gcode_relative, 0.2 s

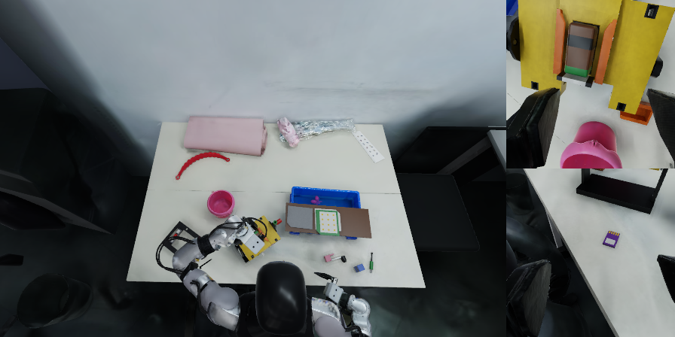R 88 -153 103, 41 82 -40, 90 -44 2, 80. L 246 88 176, 5 -22 -97, -70 68 -19, 67. Camera 15 51 1146, 47 3 -88, 4 -100 -1

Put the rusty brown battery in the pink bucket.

T2 G91 G1 X-0.2 Y-12.9 Z-0.4 A3.3 B0.9 C-3.1 S66.1
